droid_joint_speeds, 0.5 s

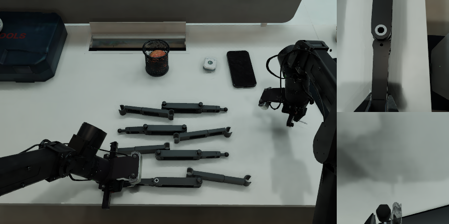R joints 0 134 117 -81 19 -63, 422 -366 45, -16 -34 -93, 90 -43 0, 12. L joints -24 86 35 -19 33 60, 213 110 22, 2 -60 -80, -100 -3 0, 14. Camera 11 -12 724, 52 4 -85, 6 -100 -1

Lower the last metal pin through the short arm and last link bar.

[0.00, 0.00, 0.00, 0.00, 0.00, 0.00, 1.00, -0.04, 0.02, 0.03, -0.01, -0.02, -0.04, 1.00]
